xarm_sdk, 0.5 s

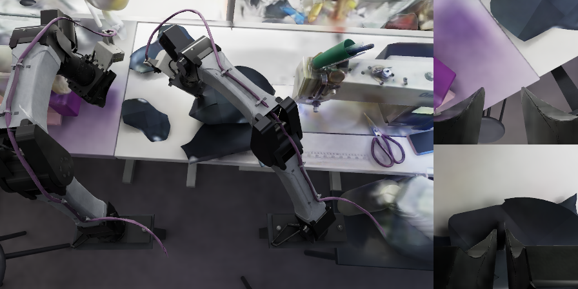R 398 46 89, 25 21 -95, 89 -44 14, 10. L 348 320 150, 18 -17 -97, -65 -76 1, 41. Camera -26 -10 818, 33 -1 -94, -1 -100 0
right.set_servo_cartesian([398.5, 46.0, 89.2, 171.6, -17.1, 66.4])
right.set_gripper_position(94)
left.set_servo_cartesian([348.1, 319.7, 150.0, 179.2, -14.1, -40.0])
left.set_gripper_position(400)

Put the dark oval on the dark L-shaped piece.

right.set_servo_cartesian([359.2, 35.6, 116.7, 177.1, -18.5, 79.8])
right.set_gripper_position(0)
left.set_servo_cartesian([348.1, 319.5, 150.0, 179.2, -14.1, -40.0])
left.set_gripper_position(411)
